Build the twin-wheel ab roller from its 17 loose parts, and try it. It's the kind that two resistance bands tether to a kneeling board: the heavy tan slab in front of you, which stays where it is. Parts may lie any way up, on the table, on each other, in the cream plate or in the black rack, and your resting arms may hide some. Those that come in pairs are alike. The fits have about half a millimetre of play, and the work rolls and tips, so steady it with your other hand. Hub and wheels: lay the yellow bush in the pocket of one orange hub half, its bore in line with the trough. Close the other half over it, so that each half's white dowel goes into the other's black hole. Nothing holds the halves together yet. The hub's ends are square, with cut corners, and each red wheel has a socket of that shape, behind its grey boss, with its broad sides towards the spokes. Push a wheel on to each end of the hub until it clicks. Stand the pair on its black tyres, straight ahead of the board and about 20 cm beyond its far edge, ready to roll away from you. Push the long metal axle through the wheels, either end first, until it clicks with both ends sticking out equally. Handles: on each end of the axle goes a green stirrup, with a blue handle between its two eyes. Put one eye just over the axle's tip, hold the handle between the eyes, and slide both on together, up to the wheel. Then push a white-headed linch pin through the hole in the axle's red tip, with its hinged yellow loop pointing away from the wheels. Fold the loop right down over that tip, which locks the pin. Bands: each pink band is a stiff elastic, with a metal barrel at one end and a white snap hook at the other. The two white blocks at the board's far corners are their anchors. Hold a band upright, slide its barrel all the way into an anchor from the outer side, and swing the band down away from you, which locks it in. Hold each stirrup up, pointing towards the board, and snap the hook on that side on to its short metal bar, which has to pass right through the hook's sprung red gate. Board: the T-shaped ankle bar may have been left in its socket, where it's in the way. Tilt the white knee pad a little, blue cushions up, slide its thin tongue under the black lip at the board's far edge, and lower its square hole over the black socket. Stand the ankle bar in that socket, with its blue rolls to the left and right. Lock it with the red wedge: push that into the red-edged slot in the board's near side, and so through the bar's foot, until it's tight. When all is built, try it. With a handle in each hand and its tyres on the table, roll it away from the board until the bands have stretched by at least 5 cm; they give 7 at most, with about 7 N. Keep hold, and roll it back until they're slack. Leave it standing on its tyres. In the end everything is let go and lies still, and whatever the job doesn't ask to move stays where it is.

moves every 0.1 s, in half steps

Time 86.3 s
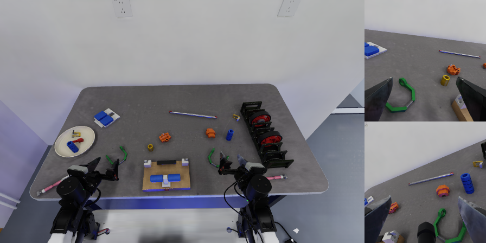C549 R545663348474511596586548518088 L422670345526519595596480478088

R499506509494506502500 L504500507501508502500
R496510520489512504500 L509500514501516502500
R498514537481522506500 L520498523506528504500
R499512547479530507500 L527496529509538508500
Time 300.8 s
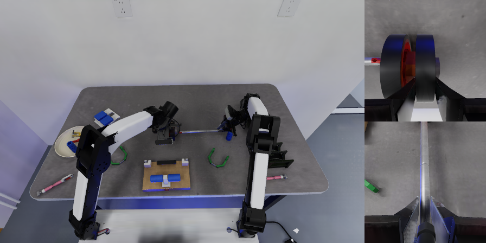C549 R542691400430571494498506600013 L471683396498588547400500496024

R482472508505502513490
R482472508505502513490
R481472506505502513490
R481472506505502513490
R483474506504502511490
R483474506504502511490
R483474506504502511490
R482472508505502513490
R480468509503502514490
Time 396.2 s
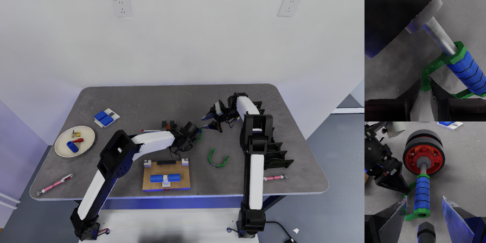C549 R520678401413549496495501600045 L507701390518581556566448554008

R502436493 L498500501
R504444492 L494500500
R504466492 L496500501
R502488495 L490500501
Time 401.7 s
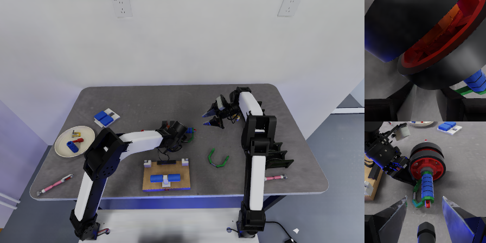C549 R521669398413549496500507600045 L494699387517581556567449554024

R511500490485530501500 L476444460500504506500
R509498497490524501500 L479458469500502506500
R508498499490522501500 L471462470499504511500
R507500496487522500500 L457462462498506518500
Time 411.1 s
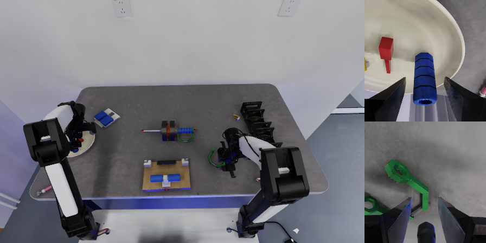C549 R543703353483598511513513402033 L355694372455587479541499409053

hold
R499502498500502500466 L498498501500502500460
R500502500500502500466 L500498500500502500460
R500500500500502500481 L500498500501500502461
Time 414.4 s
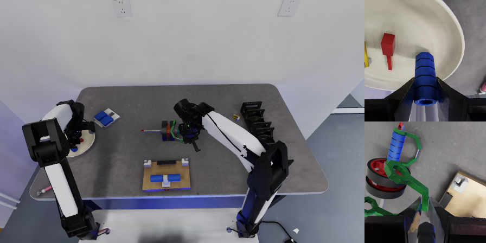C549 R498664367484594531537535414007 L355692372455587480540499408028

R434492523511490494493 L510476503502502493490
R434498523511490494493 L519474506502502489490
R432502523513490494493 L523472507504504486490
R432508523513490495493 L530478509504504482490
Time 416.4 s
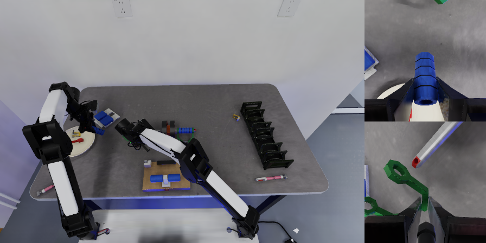C549 R438692386478581555564554446007 L387680386522597499522493403028

R475546515507494496493 L546502516505506473490
R494530508505496496493 L548502515505508471490
R504518507 L555502519505508465490
R504512507 L567504523507510458490
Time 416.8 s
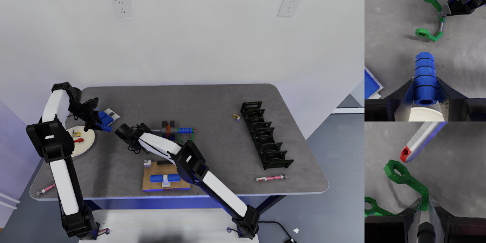C549 R436701387479580556567553448007 L397679390544590502517494402028

R501500508 L569506523507510458490
R499494509 L567506523508510457490
R498494507 L567506523508510457490
R500496506 L566506526509510459490
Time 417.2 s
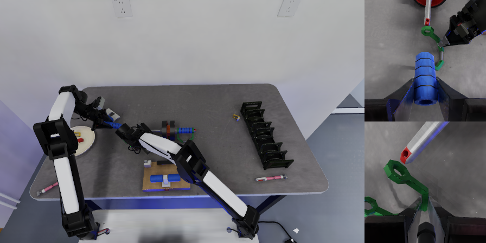C549 R436700387479580556567554449007 L409680395565576503510496401028

R499498504 L562506525510508461490
R501500504 L544504517507506472490
R501498504 L534506514505504477490
R502498506 L532508514503504478490
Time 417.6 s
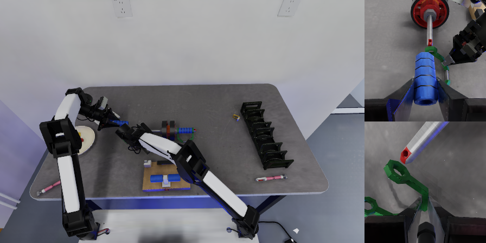C549 R436701387479580556567554449007 L416681397576565504506499400028

R500498506 L532510514503506478490
R500498506 L529508509502504480490
R502498506 L523506505501502485490
R501500504 L521506506502502487490
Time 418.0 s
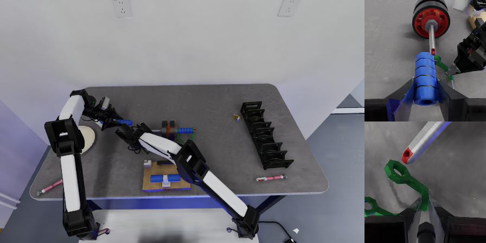C549 R436700387478580556567554449007 L421681400582557504504501400028

R501500504 L521510506502502487490
R501500504 L521510506499502485490
R502500506 L519510506499502485490
R500498506 L514508504499502490490
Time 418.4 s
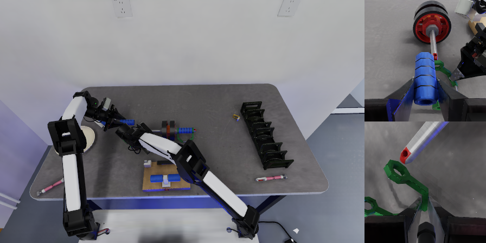C549 R436700387479580556567554449007 L424682401586551503503502400028

R500498506 L509504501500502494490
R500498506 L506504500
R501500504 L506504498
R501502504 L506506498
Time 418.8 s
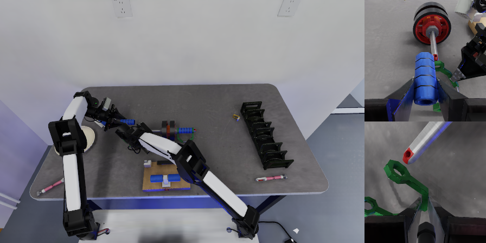C549 R436700387478580556567554449007 L424682401586551503502503400028

R501502504 L506506498
R501502504 L506506500
R501502504 L506504500
R502502506 L506504500
R501500504 L506504498
R501502504 L504504499
R501502504 L504506501
R501500504 L506504500
R501500504 L504504501
R504502505 L513508489
R506502504 L519512481
R504498505 L520510485
R504496505 L516504490
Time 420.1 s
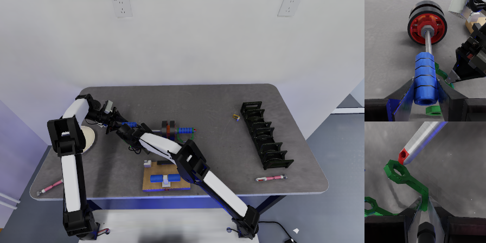C549 R437701387479580556567554449007 L426684398586550502501502400028

R504496505 L514504491
R504496505 L513504489
R504498507 L513504489
R504498507 L514504491
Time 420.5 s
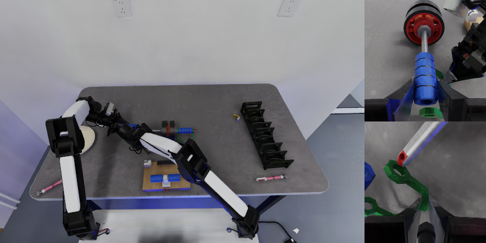C549 R437700387479580556567554449007 L428685395586551502501502400028

R504498507 L509502495
R504498505 L508500499
R502498506 L504498501
R500496506 L504498501
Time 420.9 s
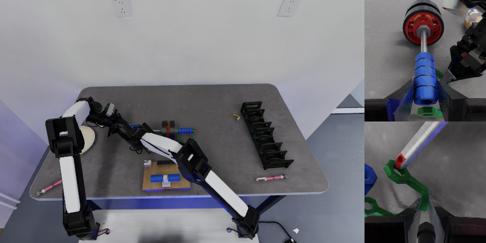C549 R438701387479580556567554449007 L428685395586551503501503400028

R499498504 L506498498
R499498504 L506498498
R499498504 L504498501
R499498504 L504500501
R499498504 L504498501
L504498501
L506500498
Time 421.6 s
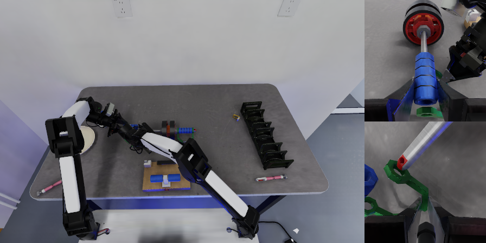C549 R438700387479580557567554449007 L428685395586551503501503400028

L506500498
L504500501
L504498501
L504498501
L504500501
L504498501
L504500499
L504502499497498497490
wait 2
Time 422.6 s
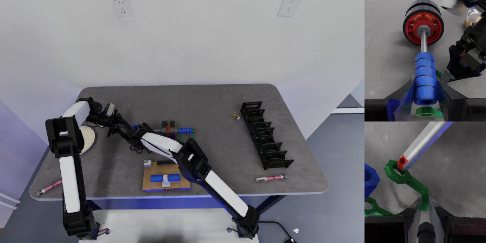C549 R438700388479580557567554450007 L428686395586551503502502400028

hold
hold
hold
hold
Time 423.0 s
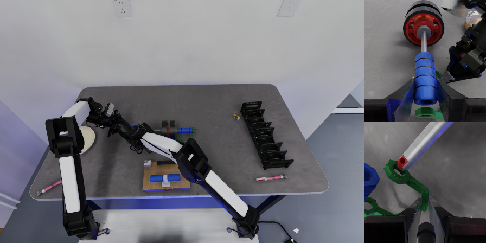C549 R438700388479579557567554450007 L429686395587550503502502400028

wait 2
L500504500
L500508500
L500514500
L500516500
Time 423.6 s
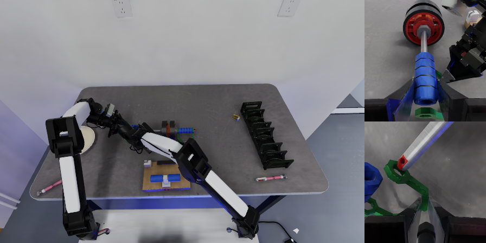C549 R438700388479579557567554450007 L429686395587550503502502400028

L500518500
L501520502
L501522502
L500524500
